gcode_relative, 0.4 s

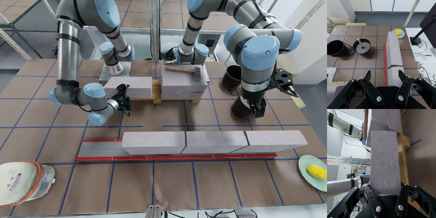R 367 -176 174, -86 32 -39, 42 1 -91, 77. L 623 425 386, 2 51 -86, 100 0 2, 88. Camera 890 13 829, -50 5 -86, 3 100 4

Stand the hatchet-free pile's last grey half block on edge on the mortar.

T1 G91 G1 X-21.7 Y-0.5 Z26.1 A0.5 B-15.0 C-0.3 S50.6
T2 G91 G1 X0.0 Y0.0 Z0.0 A0.0 B0.0 C0.0 S88.6
